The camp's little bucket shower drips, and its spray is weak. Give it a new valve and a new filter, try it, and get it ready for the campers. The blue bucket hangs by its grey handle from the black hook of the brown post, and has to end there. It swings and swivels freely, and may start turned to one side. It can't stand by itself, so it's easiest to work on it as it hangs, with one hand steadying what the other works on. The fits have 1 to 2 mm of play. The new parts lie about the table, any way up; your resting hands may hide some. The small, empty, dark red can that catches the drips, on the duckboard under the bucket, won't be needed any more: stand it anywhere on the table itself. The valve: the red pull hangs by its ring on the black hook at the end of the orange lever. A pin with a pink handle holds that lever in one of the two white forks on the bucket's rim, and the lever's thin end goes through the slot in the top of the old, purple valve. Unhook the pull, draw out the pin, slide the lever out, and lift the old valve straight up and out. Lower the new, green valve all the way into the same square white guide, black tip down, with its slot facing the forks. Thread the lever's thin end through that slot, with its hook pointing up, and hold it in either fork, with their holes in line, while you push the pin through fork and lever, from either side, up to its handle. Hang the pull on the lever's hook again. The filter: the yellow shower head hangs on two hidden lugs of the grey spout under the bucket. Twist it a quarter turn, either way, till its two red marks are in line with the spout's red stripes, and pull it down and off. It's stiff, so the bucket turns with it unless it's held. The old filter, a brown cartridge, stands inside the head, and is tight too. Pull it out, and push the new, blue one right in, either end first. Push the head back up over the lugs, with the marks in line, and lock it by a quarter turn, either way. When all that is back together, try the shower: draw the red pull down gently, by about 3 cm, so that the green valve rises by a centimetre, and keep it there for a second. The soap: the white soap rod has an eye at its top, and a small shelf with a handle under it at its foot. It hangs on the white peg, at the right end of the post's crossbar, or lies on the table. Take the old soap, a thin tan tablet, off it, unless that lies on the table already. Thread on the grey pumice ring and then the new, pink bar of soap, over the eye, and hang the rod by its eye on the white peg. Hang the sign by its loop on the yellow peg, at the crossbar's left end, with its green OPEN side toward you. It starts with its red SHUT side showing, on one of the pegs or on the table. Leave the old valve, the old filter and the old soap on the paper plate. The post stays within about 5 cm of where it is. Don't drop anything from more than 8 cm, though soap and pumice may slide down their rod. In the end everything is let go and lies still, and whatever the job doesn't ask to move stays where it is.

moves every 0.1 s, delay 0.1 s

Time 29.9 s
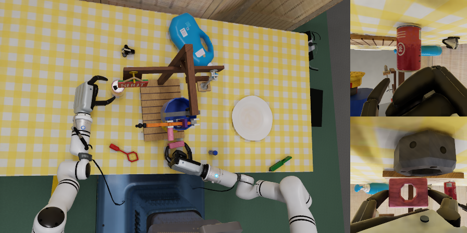C575 R563749239484550585402500481061e647679200 L498734292589525538460500592062e466668193

R499507499
R500506499
R500506499
R500506499
R500503499
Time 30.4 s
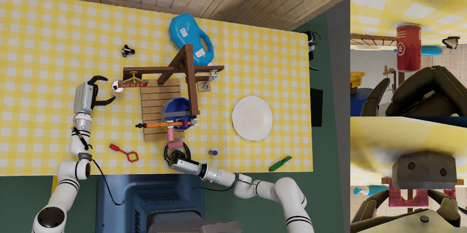C575 R563752239483550585402500481061e644682199 L498734292589525538460500592062e466668193

hold
hold
hold
R499500499500500501525 L500500500500500500465
R499500499500500501525 L500500500500500500465
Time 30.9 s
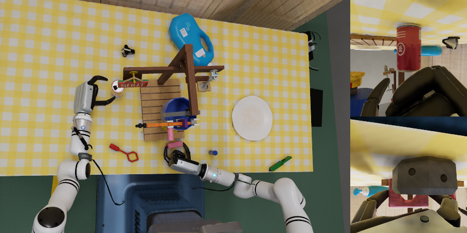C575 R563753239483550585402500481061e644682198 L498734292589525538460500592048e466668193

R500500499500500500520 L500500500500500500485
R500500500500500500506
hold
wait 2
R501495495 L499485499499500505500
R502490490 L499470499499499510500
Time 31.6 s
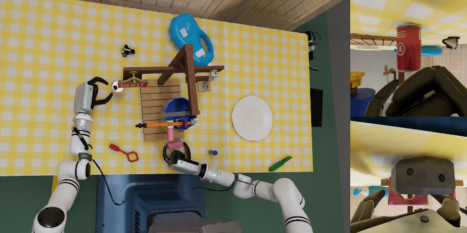C575 R563752238483550585402500480074e644682198 L498734292588528538461500592029e465667193

R503488490 L498460501500498508500
R502485492499501501500 L498461500500498508500
R502483493499501503500 L499460500501498510500
R501483493498500504500 L499460500501498510500
R499478496497500508500 L499455499500498512500
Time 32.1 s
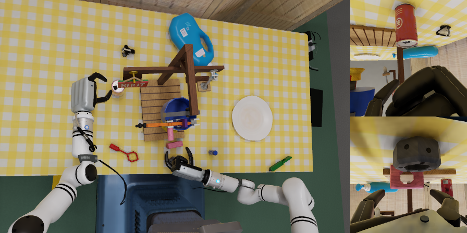C575 R564745233482550584402497481074e650679198 L497716291580545540459493591029e458649194

R497474499496499511500 L498448499500498515500
R497476502497499511500 L500449500500498514500
R497479503498500510500 L500457499500498513500
R498482503498500509500 L501464498500499511500
R497480503498500510500 L503463495499499513500
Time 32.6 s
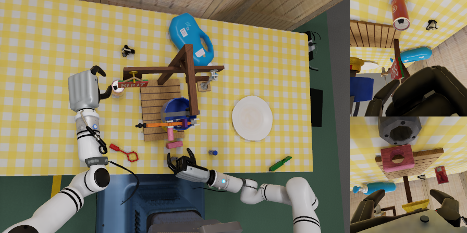C575 R562734233471552580405477481074e651677199 L496693290564564541459484590029e462623198

R496477504497499512500 L506460492498500517500
R495474504496499513500 L512462490498501518500
R495473504497500512500 L513468488498501517500
R495473504497500513500 L517477484497502517500
R494473504497499514500 L519482482496502517500
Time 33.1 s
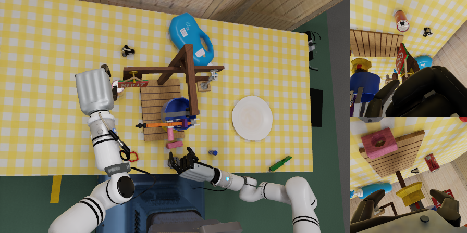C575 R560723235461551577411458483074e650677199 L501679285543582536465478591029e472606199

R493473505497499513500 L523489480495502517500
R493472505497499513500 L524492479495503516500
R492471506497499513500 L527499477494504516500
R492471507498499513500 L529503476494504516500
R495482505499500508500 L520503485497503509500
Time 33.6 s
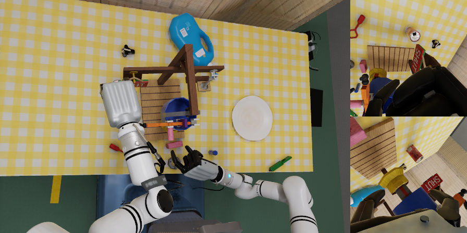C575 R556708237446544572426435484074e648678200 L513676273514596524478480595029e488599203

R494482505499500507500 L520504486496503508500
R491476507497499510500 L521506480494503513500
R493480505498500509500 L522504485496503509500
R493481505499500508500 L519504486497503508500
R492480506499499508500 L518505484496502510500
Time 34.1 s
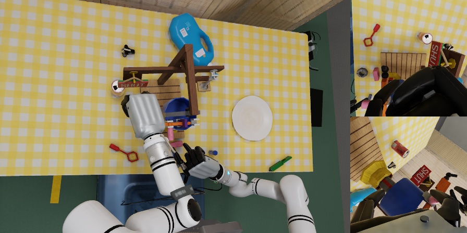C575 R553699239440539570435425487074e645679201 L521678265499599516485484598029e501599208

R493479507499500508500 L521505484496503510500
R496488504499500505500 L513503491498502506500
R496490503499500504500 L510502493498502504500
R495489503500500504500 L509502492498501505500
R495489503499499505500 L511502492498501505500
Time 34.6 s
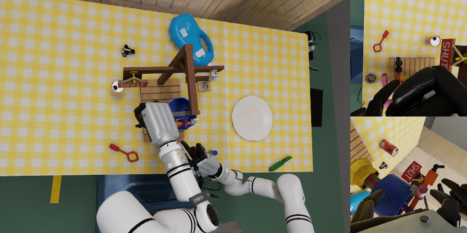C575 R551692241436535569442419487074e642679202 L527680260488599511490488599029e510600209

R496491503499499504500 L509502493498501504500
R498493503 L508502495499501503500
R498493502500500502500 L507501496499501503500
R497493502500500503500 L506501495499501503500
R497493503500500503500 L506501495499501503500
